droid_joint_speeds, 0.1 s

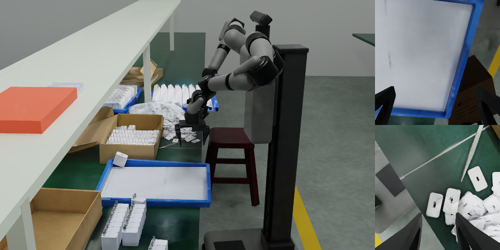R joints -36 100 -80 -141 36 24 1, 238 -220 108, 30 28 -91, 77 -64 6, 37. L joints -54 73 -75 -141 -7 58 -57, 301 185 163, 0 1 -100, -100 -1 0, 89. Camera 483 1800 835, -9 -93 -34, -99 10 0

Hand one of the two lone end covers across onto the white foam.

[0.40, -0.13, -0.11, 0.36, 0.26, -0.74, 0.49, 0.58, 0.00, 0.00, 0.00, 0.00, 0.00, 0.00, 0.00, 0.01]
